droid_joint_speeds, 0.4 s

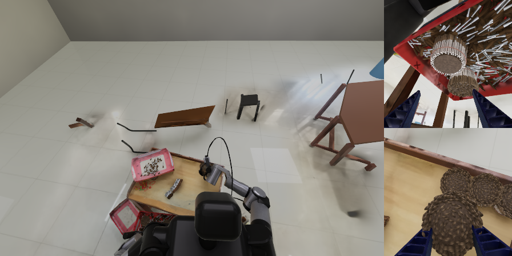R joints -58 -28 50 -93 -33 77 -34, 486 -23 123, 52 18 -84, 18 -98 -9, 48. L joints 39 53 -16 -101 86 30 -28, 61 302 -70, 19 -39 -90, 56 80 -22, 77. Camera -45 49 1302, 63 3 -77, 3 -100 -1

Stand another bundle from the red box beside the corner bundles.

[-0.03, 0.03, 0.06, 0.07, 0.10, 0.01, 0.01, 0.95, 0.03, -0.07, -0.02, -0.02, -0.37, -0.06, -0.11, 0.25]
